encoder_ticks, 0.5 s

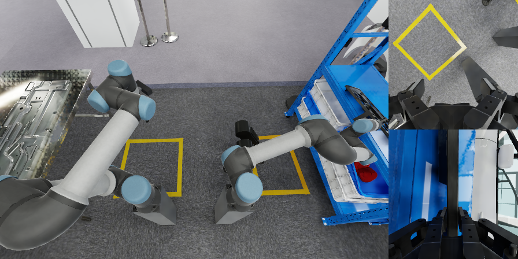R joints -254 -15 47 -187 -87 -87, 413 -1181 75, 29 -86 -42, 7 -42 90, 16. L joints -203 -116 115 -88 -90 18, 328 253 327, -1 0 -100, -65 -76 1, 85. Camera -199 -21 1030, 53 1 -85, -1 -100 -2
-846,1876,2587,-83,1054,1057,16,-261,724,3361,1043,1018,2250,85

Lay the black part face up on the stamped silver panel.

-845,1848,2613,-82,1056,1057,0,-267,722,3363,1037,1024,2250,85
